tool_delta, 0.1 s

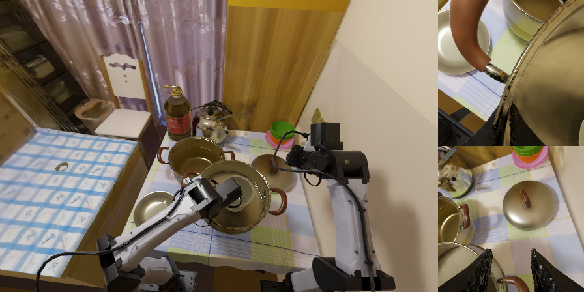R 283 494 420, -1 75 67, 93 26 -28, 41. L -50 628 312, -22 85 48, 88 -4 48, 8. Camera 870, 2 72 69, 100 -3 0

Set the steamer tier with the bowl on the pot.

R500500500500500500501 L553510482487503486492
